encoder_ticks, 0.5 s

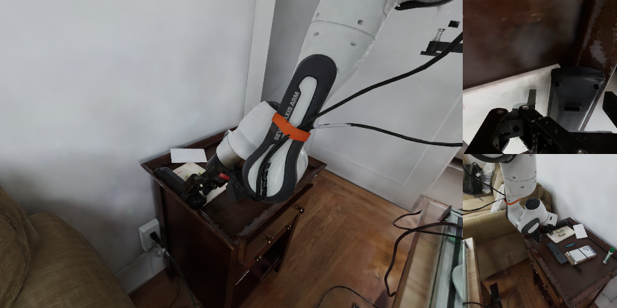R joints -8 51 18 -126 -11 204 14, 599 172 287, 45 31 -84, -2 94 34, 74. Camera 217 459 732, 57 -63 -53, -71 -70 8
1955,2626,2253,619,1928,4373,2208,74

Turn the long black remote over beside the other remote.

1953,2621,2255,614,1927,4373,2209,32
